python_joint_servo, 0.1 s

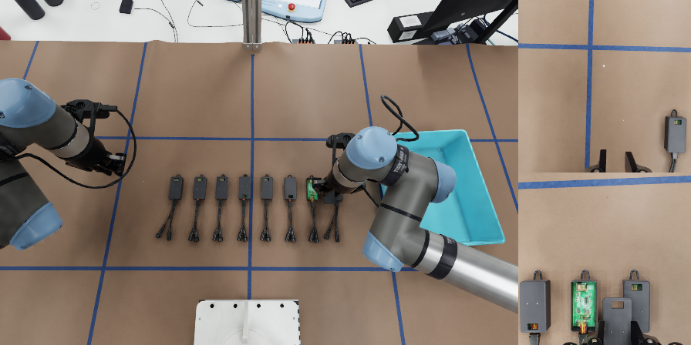R joints 32 -68 101 -82 111 68, 406 -234 46, 0 0 -100, -4 -100 0, 34. L joints -43 -104 -110 -93 -118 -58, 440 344 131, 0 0 -100, -1 -100 0, 26. Camera 193 -21 796, 34 -1 -94, -1 -100 1
right.servo_j([0.563, -1.189, 1.758, -1.432, 1.931, 1.184])
right.gripper.move(0.034)
left.servo_j([-0.754, -1.816, -1.928, -1.629, -2.065, -1.015])
left.gripper.move(0.026)

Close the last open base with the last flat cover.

right.servo_j([0.561, -1.170, 1.743, -1.435, 1.929, 1.180])
right.gripper.move(0.000)
